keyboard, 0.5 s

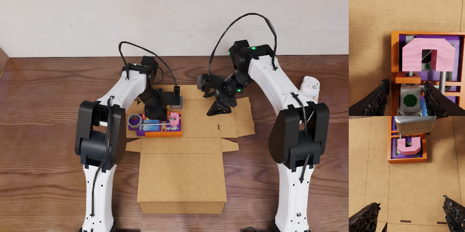R 109 687 437, -57 81 -9, -3 8 100, 69. L -48 771 448, 35 94 -1, 3 -2 -100, 39. Camera 818, -1 87 50, 100 1 0

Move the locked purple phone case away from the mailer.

L> x1
